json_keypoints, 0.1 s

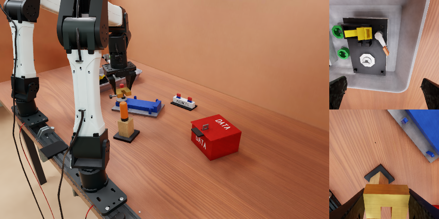R 256 -19 152, 1 1 -100, 96 -30 1, 50. L 333 389 119, 10 5 -99, -100 0 -10, 90. Camera -183 -695 521, 60 62 -50, 72 -70 0
{"right": {"points": [254.7, -19.6, 272.3, 222.8, -8.6, 152.0, 289.7, -29.3, 152.7]}, "left": {"points": [321.3, 383.4, 238.4, 278.2, 389.3, 113.8, 387.7, 389.4, 124.5]}}

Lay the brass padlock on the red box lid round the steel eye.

{"right": {"points": [279.5, -38.7, 290.2, 273.9, -28.3, 170.0, 297.6, -40.1, 170.8]}, "left": {"points": [321.3, 383.6, 238.3, 277.7, 389.3, 113.6, 388.1, 389.4, 124.4]}}
